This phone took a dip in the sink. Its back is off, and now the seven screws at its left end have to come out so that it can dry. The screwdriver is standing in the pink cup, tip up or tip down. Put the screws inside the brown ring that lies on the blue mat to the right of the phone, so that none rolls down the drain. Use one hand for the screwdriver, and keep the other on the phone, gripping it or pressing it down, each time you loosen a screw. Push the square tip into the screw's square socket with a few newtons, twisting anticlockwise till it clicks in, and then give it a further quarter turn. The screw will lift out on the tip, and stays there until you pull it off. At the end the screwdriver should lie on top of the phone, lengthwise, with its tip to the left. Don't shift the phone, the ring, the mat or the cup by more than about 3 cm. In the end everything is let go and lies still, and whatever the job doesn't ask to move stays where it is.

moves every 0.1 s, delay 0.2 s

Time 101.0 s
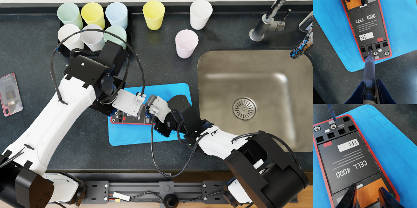C575 R489715300431563535546501589025 L465688303505600503459505409014

R500511500 L486518500497500506490
R501512499 L487517500497499506490
R501512498 L488515500497499505490
R502511497 L489514499498499505490
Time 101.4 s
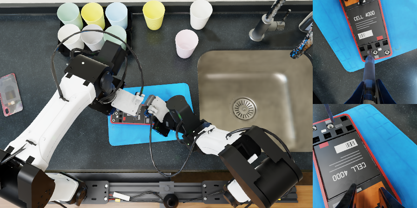C575 R488717301430562536546501589025 L464690303504600501458503409014

R503511495 L489512499498499505490
R504511495 L490511499498499505490
R504511495 L490511499498499505490
R504511495 L490511499498499505490
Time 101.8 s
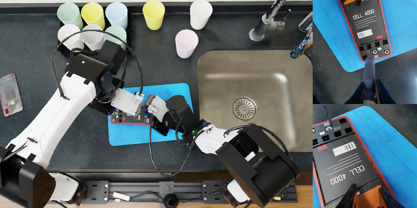C575 R488717302430561537546500589025 L464691304504600500459502409014

R504511495 L491509499499500504490
R504510494498501498500 L494506499
R505510494498501497500 L497502500
R505510494498501497500
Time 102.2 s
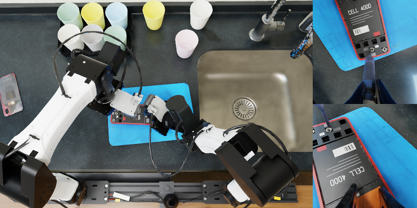C575 R487717302429560537546500589025 L462694303500600499459499409014

R505510494498500497500
R505510495498500497500
R505510495498500497500
R505510495498500497500
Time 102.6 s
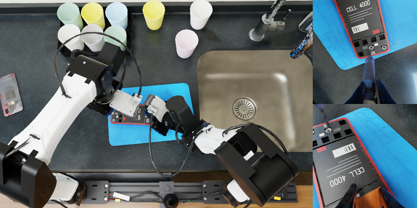C575 R487717302429560538547500588025 L461694303499600499459499409014

R505510495497500497500 L501502500499500500490
R505509495497500497500 L501504500
R505509495498500498500 L501505500498500501490
R505508495 L500506499497500501490
R505510494497500497500 L500508499496500501490
R505510495497500497500 L500509499496500501490
R504508495498500498500 L500510498496492502490
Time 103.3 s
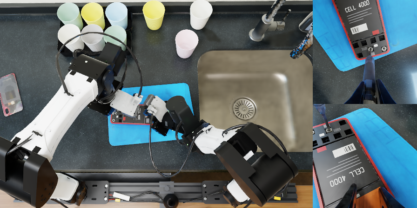C575 R487717302429560538547499588025 L461695303499600498459497409014

R504508496498500498500 L499511498496484503490
R504508495498500498500 L499511498496462504490
R504508495498500498500 L499511498497443505490
R505508495498500498500 L499511498497430505490
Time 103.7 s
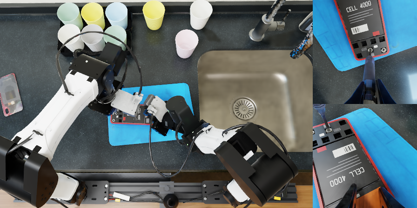C575 R487717302429560538547499588025 L461696303499600497466497406014

R505508495498500498500 L499511497497423505490
R504508495498500498500 L499511497497420505490
R504508495498500498500 L499511498498418506490
R505508495498500498500 L499511497498417506490
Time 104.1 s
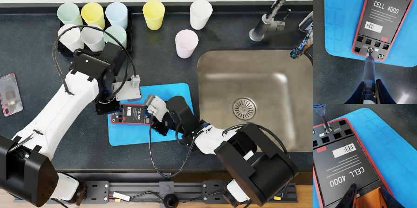C575 R487717302429560538547499588025 L461696303499600497528497404014

R505508495498500498500 L499509497498417506490
R504508495498500498500 L499510496498431505490
R504508495498500498500 L499510496497446504490
R504508496498500497500 L499510496497443504490
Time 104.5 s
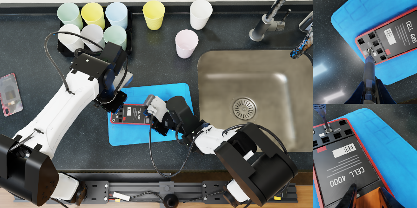C575 R487717302429560538547499588025 L461696303498600496583500444014

R504508496498500497500 L499510496497434505490
R504508496498500498500 L499510495498425505490
R504507496498500498500 L500510495498421505490
R504508495498500497500 L500511495498419505490
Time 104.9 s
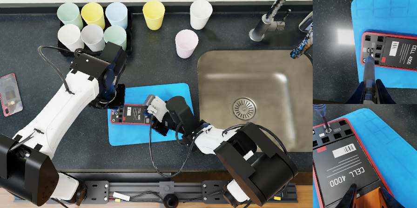C575 R487717302429560538547499588025 L461696303498600496600502497014

R504508496498500497500 L500511495498418505490
R504508496498500498500 L500511495498417505490
R504507496498500498500 L500511495498417505490
R504508496498500497500 L500502496500439502490
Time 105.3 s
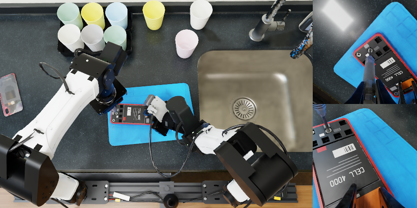C575 R487717302429560538547499588025 L461696303498600495574505567014

R504508496498500498500 L501493498503462499490
R504507496498500498500 L501486499506480497490
R504508495498500497500 L501478499509489496490
R504508496498500497500 L501467499512494494490
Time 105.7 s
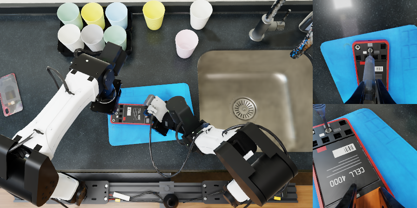C575 R487717302429560538547499588025 L461696303498600495520505598014

R504508496498500498500 L501461498515496493490
R504494496498500498500 L501471498512521497490
R504482496498500497500 L501483498508545502490
R513475497 L501494498505565507490
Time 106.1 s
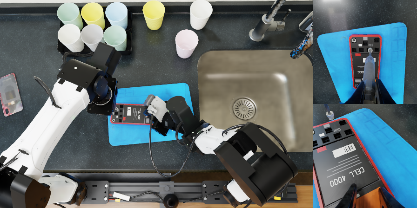C575 R487717302429560538547500588025 L461687303504600507514492599014

R519469504 L501496499505575509490
R526468510505500504500 L509496501504560505490
R533468513507499506500 L516495504502543501490
R531465512509497508500 L523495507500528498490
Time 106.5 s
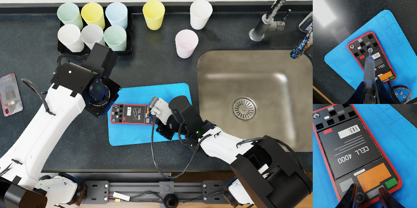C575 R492717297435569532547503588025 L461685303505599510558489581014

R516464511510494509500 L521493507500517497490
R516466510511493509500 L526492506500515495490
R522469509510493508500 L531491506500515494490
R530469510511494508500 L537492507499517493490
